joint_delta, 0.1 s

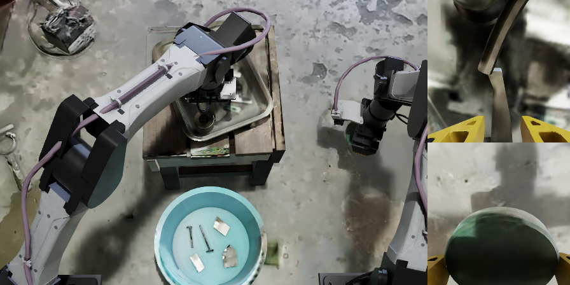R joints -12 154 89 -28 1 -84, 393 -395 142, -6 0 -100, 95 -31 -5, 80. L joints -40 138 118 -60 -6 -39, 400 -1 372, 19 -2 -98, 0 -100 2, 26. Camera 16 -4 1201, 32 0 -95, -1 -100 0

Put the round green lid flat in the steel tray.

R510404469461498511459 L496451497483501489499
